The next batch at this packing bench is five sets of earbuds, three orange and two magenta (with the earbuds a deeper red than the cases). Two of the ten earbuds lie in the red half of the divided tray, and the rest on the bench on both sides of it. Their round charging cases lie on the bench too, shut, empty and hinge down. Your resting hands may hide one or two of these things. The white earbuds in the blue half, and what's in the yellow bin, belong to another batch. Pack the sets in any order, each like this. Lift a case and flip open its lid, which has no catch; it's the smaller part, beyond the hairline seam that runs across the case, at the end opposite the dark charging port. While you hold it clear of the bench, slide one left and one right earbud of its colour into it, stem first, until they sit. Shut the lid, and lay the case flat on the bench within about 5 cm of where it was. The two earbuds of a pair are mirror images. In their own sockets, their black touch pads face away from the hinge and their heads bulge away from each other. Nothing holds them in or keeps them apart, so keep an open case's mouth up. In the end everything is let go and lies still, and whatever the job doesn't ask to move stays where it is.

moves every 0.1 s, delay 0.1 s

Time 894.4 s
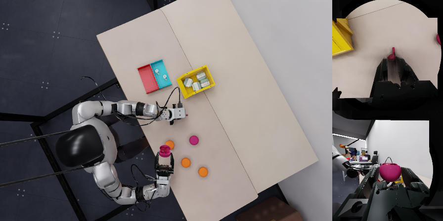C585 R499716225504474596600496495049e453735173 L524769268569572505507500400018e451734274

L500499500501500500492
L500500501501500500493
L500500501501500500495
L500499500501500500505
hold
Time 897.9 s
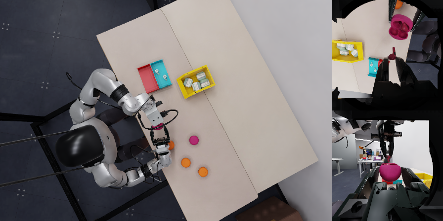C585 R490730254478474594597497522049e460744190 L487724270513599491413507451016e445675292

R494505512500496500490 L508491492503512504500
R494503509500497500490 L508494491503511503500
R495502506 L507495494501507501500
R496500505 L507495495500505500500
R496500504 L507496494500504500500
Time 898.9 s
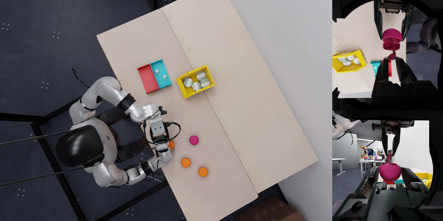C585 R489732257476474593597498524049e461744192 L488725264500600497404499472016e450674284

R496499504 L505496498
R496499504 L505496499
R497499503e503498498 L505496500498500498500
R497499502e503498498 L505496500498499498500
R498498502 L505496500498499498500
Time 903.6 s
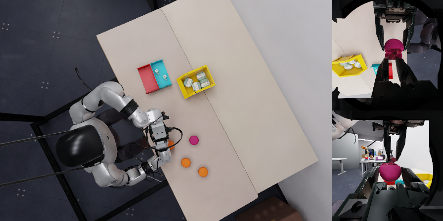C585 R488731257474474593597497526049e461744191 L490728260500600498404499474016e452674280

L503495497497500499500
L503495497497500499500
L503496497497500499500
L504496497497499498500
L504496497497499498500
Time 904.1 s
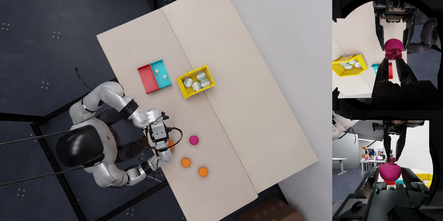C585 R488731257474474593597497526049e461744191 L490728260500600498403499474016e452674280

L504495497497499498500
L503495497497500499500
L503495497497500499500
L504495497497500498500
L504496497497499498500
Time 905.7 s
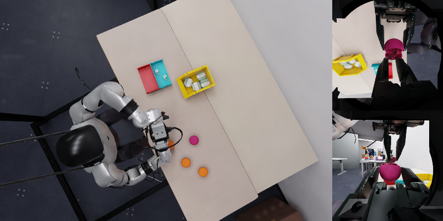C585 R488731257474474593597497526049e461744191 L490727260500600498404499473016e452674280

L504494496497500498500
L504494496497500498500
L504494496497500498500
L504494496497500498500
L504494497
L503495497
R499502501 L502496497
R499502501 L502497497
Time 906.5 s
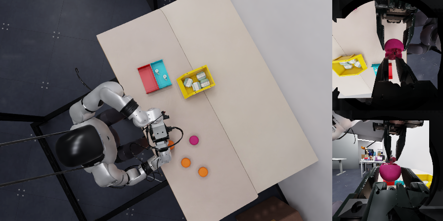C585 R489731257475473593597496525049e461744191 L490727260500600497404499472016e452674280

R499502501 L502497497
R499502501 L502499497
R498502501 L502500497
R498502501 L502501497
R498502501 L502502496
R498502501 L501503496
R498502501 L501504495498502499500
R498502501 L501504496496502499500
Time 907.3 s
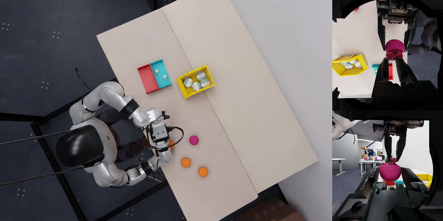C585 R489731257475473593597496525049e461744191 L491727259502600496404501472016e452675280

R498502501 L500503496494502499500
R498501500 L501503496494501499500
L501503496495501499500
L502502496496502499500
L502501496496502498500
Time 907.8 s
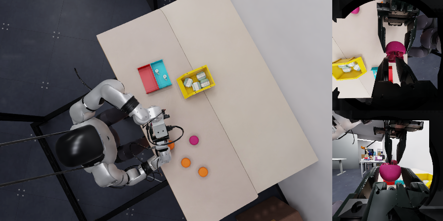C585 R489731257475474593597497525049e461744191 L491729259502600490404499472016e453676282

L502501497497502499500
L501500497
L502499497
L502499498
L502499498
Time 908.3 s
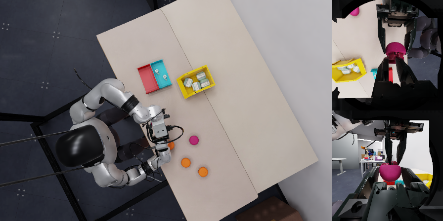C585 R489731257475474593597497525049e461744191 L491729259502599488404499472016e452677283

L502500498
L502499498
L502499498
L502499498500501499514
L502500498
R502500500 L502500499
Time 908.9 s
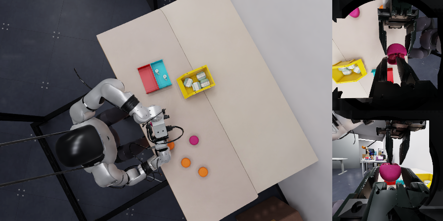C585 R488732258473474593596497527049e461744191 L492729258502599487404499474024e452677283

R503499500 L502500501500499499492
R503499499 L501500501500499499491
R503499499 L501500501500500500494
R503499499
R503499499 L501501501
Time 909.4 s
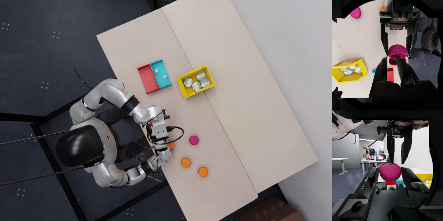C585 R487732258473474593596497527049e461744191 L492729258503599487404500474020e453677283

R503499499 L502500503
R503499499 L502499504
R502499499 L501498506
R502500500 L500497507
L497494509498499498495
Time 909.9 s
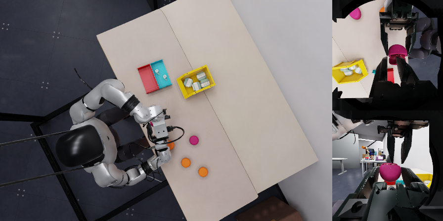C585 R488731258474474593596497526049e461744191 L492728258503599486403499474020e452677283

L494492511496500497495
L491494507494501497492
L491497502493503498493
L491499500493503498494
L493500500494502499495
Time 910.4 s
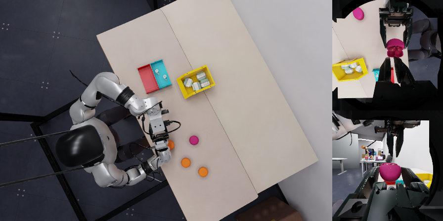C585 R488732258474474593597497526049e461744191 L490725262508598479403502474008e448676289

L494501499495502499495
L494501499495501499500
L496501500497501499500
L497501499
L499502499
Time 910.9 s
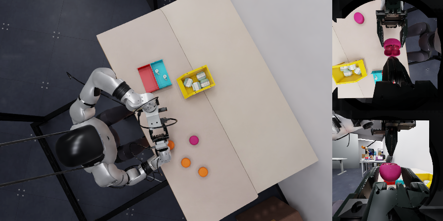C585 R488732258474474593597497526049e461744192 L488725262510596473403503475000e445677293

L499502499499500501505
hold
hold
hold
hold
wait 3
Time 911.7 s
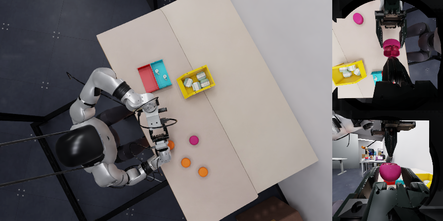C585 R488732258474474593597497526049e461744192 L488725262509596472403502476000e444677294

L498505504496500499500
L497510508492500498500
L496514510490501497500
L497514508490502497500
L498513503492503497500
L500512498494503497500
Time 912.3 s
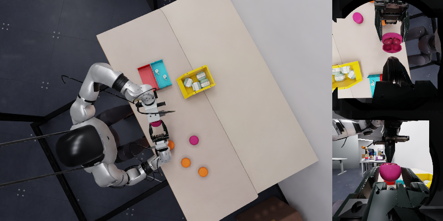C585 R488732258474474593597497526049e461744192 L487730266511591460404500474000e441682300

L501509494497502497500
L502505492
L501499492
L500495493
L500492494
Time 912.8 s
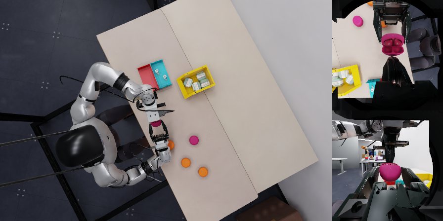C585 R488732258474474593597497526049e461744192 L487733264513589457403502475000e441684302

L500490494
L501490492500501500500
L501490490501502500500
L502492488503502500500
L501493486504502501500
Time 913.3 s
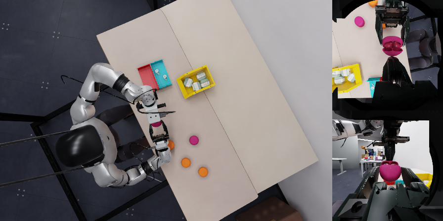C585 R489732257475474593597497525049e461744192 L488730263513590459403502474000e442683300

L501496489505501501500
L502497492505500501500
L502497491505500501500
L502496490505501501500
R498500500 L502495489504502500500
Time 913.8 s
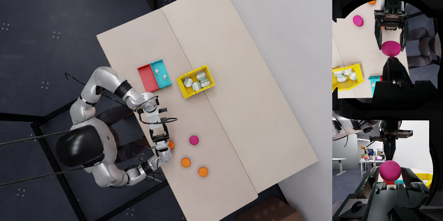C585 R489731257475474593597497525049e461744191 L489729260511594467404501473000e445680295

R497500501 L501495487504503500500
R497500501 L501493486504504500500
R497501502 L501491485503504500500
R496501502 L501488485504505500500
R496502503 L501485485505506500500
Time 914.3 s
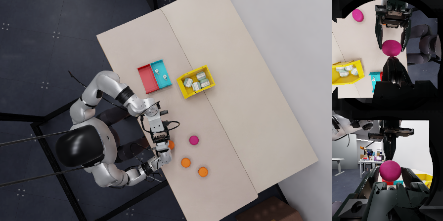C585 R490731257477473593597496523049e461743191 L489728259509597476405501469000e448677290

R496502503 L500485487504506500500
L500490502504499501500
L502495506503498500500
L502498504
L502500503
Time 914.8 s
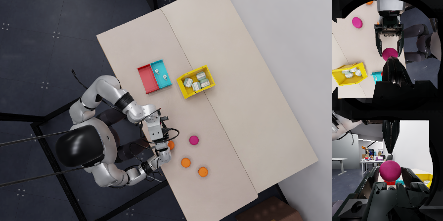C585 R488731258474474593596497526049e461744192 L489723254506597478403501476000e449674285

L501500503
L501500503
L501500503
L501500503
L501500503
L501500503
L501500502
L501500502
L501500502
L501500502
L501500502
L501500502
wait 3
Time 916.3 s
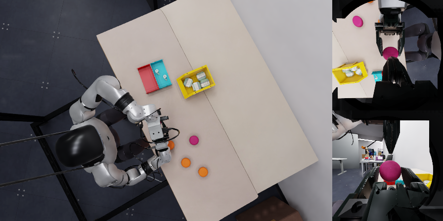C585 R488731257474474593597497526049e461744191 L489723255507598480403502475000e449674285

hold
R501505497499502500490
R502509494497504501490
R506515485494510504490
R510518478492515505490
R514515470491517506490
R517510467491518506490
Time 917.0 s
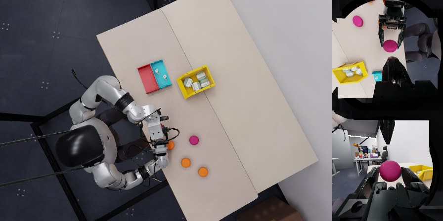C585 R491738251488481598599504513049e456743186 L489723255507598480403502475000e449674285

R513503477494512504490
R514500476495512504490
R516502470493515505490
R513503475494512505490
R514501474495513504490
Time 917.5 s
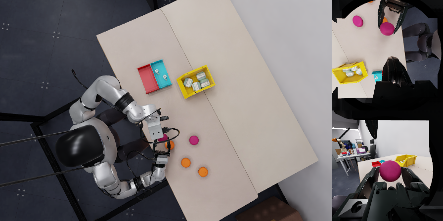C585 R497741239510495599599511490049e450740176 L489723255507598480403502476000e449674285

R517503469493515505490
R513503473494513505490
R514501473494513505490
R517503468493515505490
R514503473494512504490
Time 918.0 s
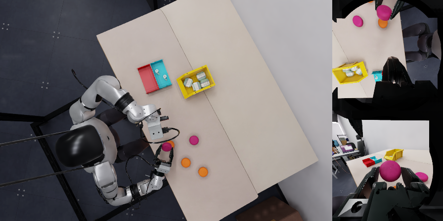C585 R502743228529506595594516470049e446735171 L489723255507598480403502476000e449674285

R515502472494513504490
R516504467493516505490
R513503472494513505490
R514503471494514505490
R517504466492516505490
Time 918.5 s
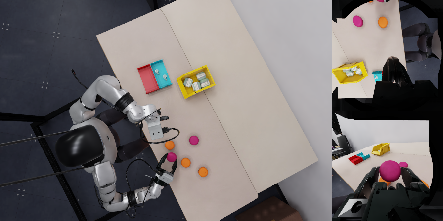C585 R508745216546519587585519451049e443731167 L489723255507598480403502476000e449674285

R513503471493513504490
R514502469493513504490
R516504464492516506490
R513504470493514505490
R514505467493515505490
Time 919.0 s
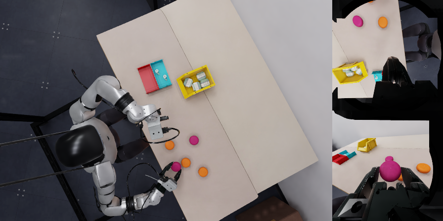C585 R514747204560532573572517433049e442727164 L489723255507598480403502476000e449674285

R516505462491517505490
R514504468493514504490
R514505466493515505490
R516507461491517506490
R513505468493514505490
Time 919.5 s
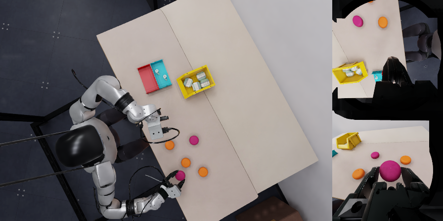C585 R520750193570544556557514419049e443725163 L489723255507598480403502476000e449674285

R512510474493514505490
R513516475492516505490
R513525479490517506490
R510529483490516507490
R505523488493511505490
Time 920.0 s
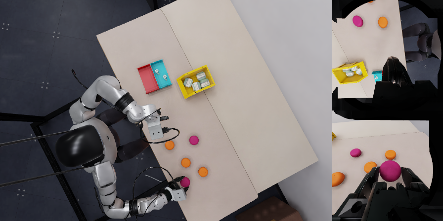C585 R526755185576554535537507408049e447725163 L489723255507598480403502476000e449674285

R503520489494509504490
R502518490495508503490
R503516491496507503490
R501514491496505502490
R501512492497504502490
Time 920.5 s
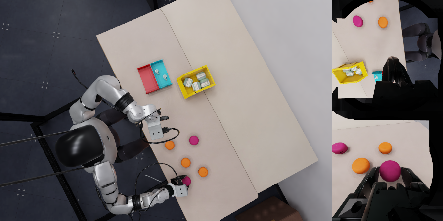C585 R528763184576560524527503404049e449729166 L489723255507598480403502476000e449674285

R501510492497504501490
R502506493498504500490
R501506493498503500490
R501506493
R501505493
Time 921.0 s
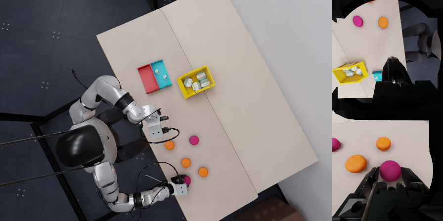C585 R528767183576562520524502403049e450730167 L489723255507598480403502476000e449674285

R501504493
R500502494499501500520
R500501494499501500520
R500500494499501499516
R500500494
